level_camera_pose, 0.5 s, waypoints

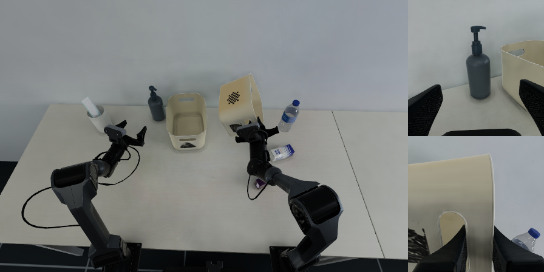R 199 720 550, 8 11 99, 89 -45 -2, 23. L -308 792 580, 33 12 94, 94 1 -33, 91. Camera 952, -1 83 56, 100 1 0
R550680388508511599589455498023 L423698395533512594594501467091

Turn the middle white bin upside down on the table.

R550687382516520597597515481000 L423698395533512594594501467092
